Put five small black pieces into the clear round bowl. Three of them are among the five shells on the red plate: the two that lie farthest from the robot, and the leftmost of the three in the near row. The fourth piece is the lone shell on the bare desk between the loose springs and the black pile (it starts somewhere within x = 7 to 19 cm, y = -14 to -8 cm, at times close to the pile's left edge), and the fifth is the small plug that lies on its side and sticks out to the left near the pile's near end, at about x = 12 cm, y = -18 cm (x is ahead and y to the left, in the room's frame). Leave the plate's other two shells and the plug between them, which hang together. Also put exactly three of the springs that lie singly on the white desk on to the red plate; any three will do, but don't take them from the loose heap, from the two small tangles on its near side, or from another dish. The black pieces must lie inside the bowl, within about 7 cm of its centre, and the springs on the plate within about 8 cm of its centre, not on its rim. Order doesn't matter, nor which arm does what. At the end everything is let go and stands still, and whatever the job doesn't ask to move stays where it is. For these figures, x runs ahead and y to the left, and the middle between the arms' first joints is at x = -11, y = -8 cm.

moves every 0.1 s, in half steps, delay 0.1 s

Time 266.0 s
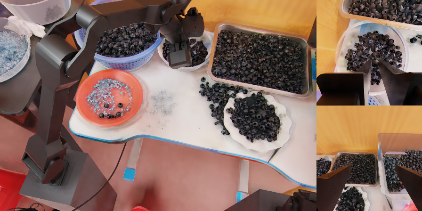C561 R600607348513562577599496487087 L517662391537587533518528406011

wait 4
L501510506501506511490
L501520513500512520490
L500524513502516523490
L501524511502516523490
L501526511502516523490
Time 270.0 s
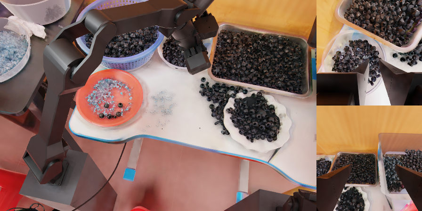C561 R600607348513562577599496487087 L526660379534590528537515408018

L547532382476480509500
L543532372477478513500
L535528370478478515500
L526526376483476515500
L514522388487478515500
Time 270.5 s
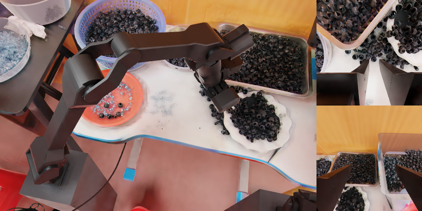C561 R600607348513562577599496487087 L537666348521596516553502415018

L507518406491482513500
L504512428493486510500
L500508458496492506500
L499504483
L499500498
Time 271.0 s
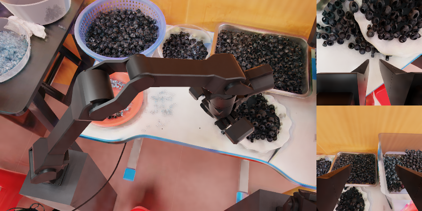C561 R600607348513562577599496487087 L539669330511599512563502422018

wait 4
L503510501
L503522503500498500500
L502528504
L502530504
L503524503500498500500
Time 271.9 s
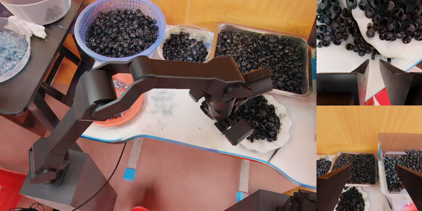C561 R600607348513562577599496487087 L540673330511599512563503422018

L502522504
L499518503
L501514502
L498510501500498500481
L498504501500498500481
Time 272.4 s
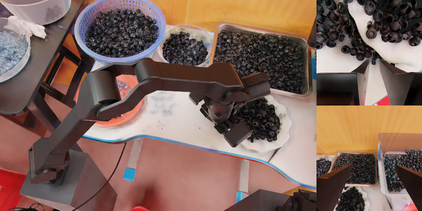C561 R600607348513562577599496487087 L540677330511599512563502423012

L498502501500498500494
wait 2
L498504501
L498496501
L497488499
L496482502
L500474500
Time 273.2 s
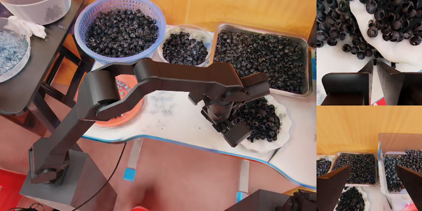C561 R600607348513562577599496487087 L540677330510599512564503423004

L501474502505516502496
L498474501511530504496
L499476503513538505496
L500474504513538505496
L501476506514538507496
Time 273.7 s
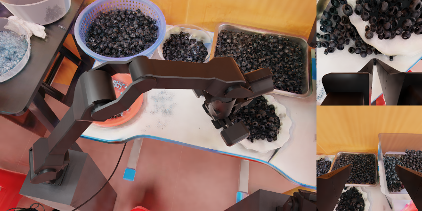C561 R600607348513562577599496487087 L539671331510598516548509413004

L500476504513538505496
L502484504508522503496
L501492502503508501496
hold
hold
